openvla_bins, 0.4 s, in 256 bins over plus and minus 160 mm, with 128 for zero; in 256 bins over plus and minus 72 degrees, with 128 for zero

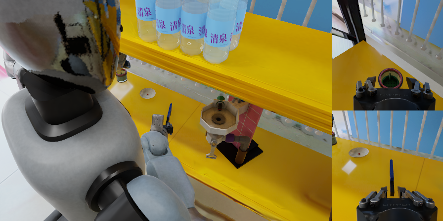R -3 55 1153, 14 -21 97, 99 10 -12, 24. L -248 -229 1387, -10 1 99, 99 -10 10, 68. Camera 924, 0 -70 -71

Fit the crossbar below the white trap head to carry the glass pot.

132 132 162 128 127 129 59 128 128 128 128 128 128 167
